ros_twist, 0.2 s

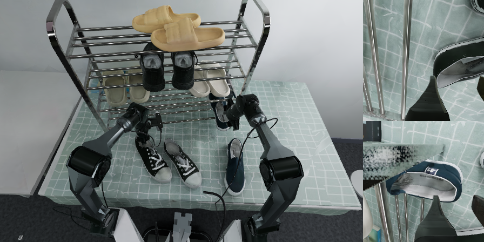R 426 -199 175, 32 8 -94, -92 -22 -33, 48. L 351 194 112, 14 10 -99, -94 -29 -16, 59. Camera -113 10 907, 57 1 -82, 5 -100 3

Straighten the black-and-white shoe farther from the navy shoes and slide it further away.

right_twist: {linear: {x: 0.000, y: 0.000, z: 0.000}, angular: {x: 0.00, y: 0.00, z: 0.00}}
right_gripper: {position: 0.048}
left_twist: {linear: {x: 0.039, y: 0.043, z: -0.061}, angular: {x: -0.12, y: 0.12, z: -0.02}}
left_gripper: {position: 0.060}
